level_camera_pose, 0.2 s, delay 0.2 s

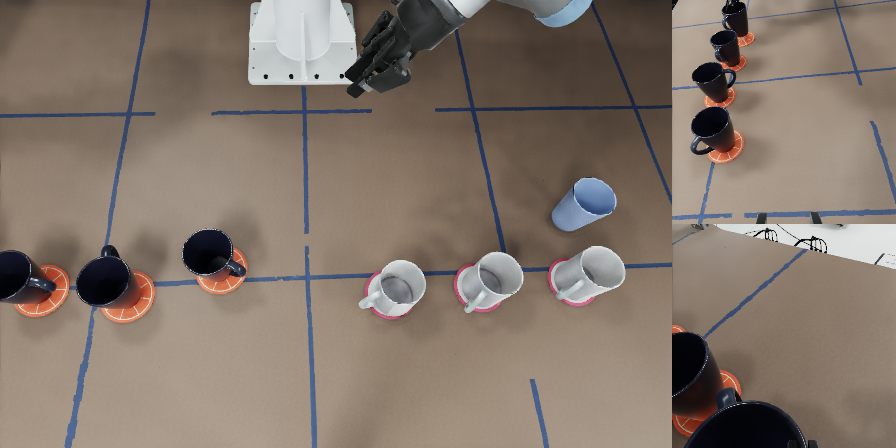R -687 694 190, 49 76 -43, -77 14 -62, 10. L 51 506 458, -63 76 -14, -5 14 99, 33. Camera 808, 4 92 40, 100 -5 0
R328674298549576457423514438010 L513627364437576486495514599033

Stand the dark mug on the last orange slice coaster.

R328674297549576457423514438000 L513627364437576486495514599034
